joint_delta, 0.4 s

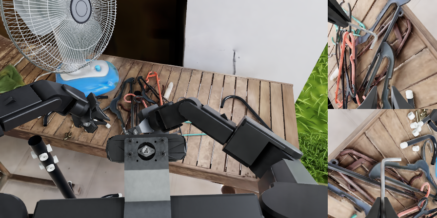R joints -47 17 57 -90 3 56 32, 460 38 111, 36 56 -75, 70 36 61, 4. L joints 70 -46 -86 89 -29 -41 30, 480 155 132, 14 -60 -79, -40 70 -60, 14. Camera -85 -15 802, 67 -3 -74, -5 -100 0

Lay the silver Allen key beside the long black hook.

R536568454461425501520496 L468482526481564494465501
